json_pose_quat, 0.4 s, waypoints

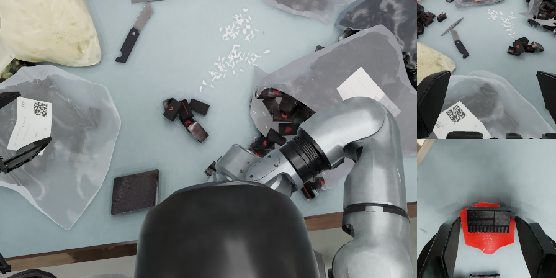R 131 -16 16, -11 8 -99, 74 67 -2, 49. L 250 276 160, 48 -78 -39, -85 -53 2, 82. Camera 109 18 698, 16 -1 -99, -9 -100 0
{"right": {"position": [0.131, -0.016, 0.016], "rotation": [0.065, -0.405, -0.912, -0.016], "gripper": 0.049}, "left": {"position": [0.250, 0.276, 0.160], "rotation": [0.274, 0.732, -0.400, 0.479], "gripper": 0.082}}

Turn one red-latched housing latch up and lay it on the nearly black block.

{"right": {"position": [0.138, -0.015, 0.048], "rotation": [0.060, -0.369, -0.927, -0.021], "gripper": 0.050}}
